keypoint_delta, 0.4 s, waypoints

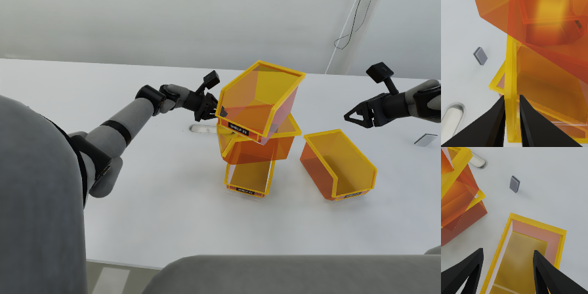R 374 373 488, -37 70 62, 87 1 50, 50. L 9 433 575, 86 49 13, 15 1 -99, 13. Base. Camera 671, 0 72 70, 100 0 0

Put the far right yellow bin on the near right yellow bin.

R525522485504492519517490513 L497501500497500512501501486 B500500500
